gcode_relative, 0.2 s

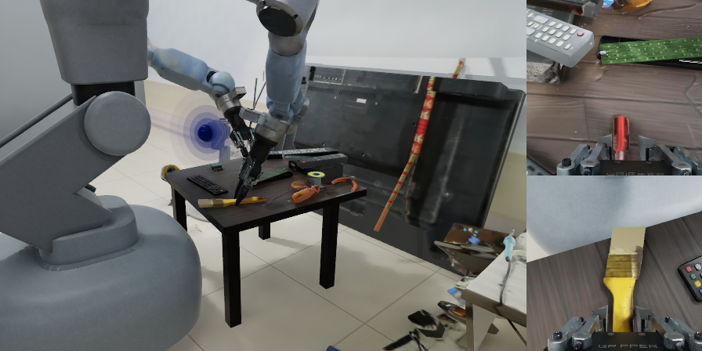R 277 -150 12, -41 14 -90, 33 94 0, 29. L 476 104 23, 7 -61 -79, -99 -11 0, 29. Camera -199 -1060 448, 49 80 -34, 85 -52 0

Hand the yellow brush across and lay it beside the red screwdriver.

T1 G91 G1 X-0.1 Y-0.1 Z7.5 A0.0 B0.0 C0.0 S14.3
T2 G91 G1 X-0.6 Y8.3 Z22.6 A0.0 B0.0 C0.0 S29.1
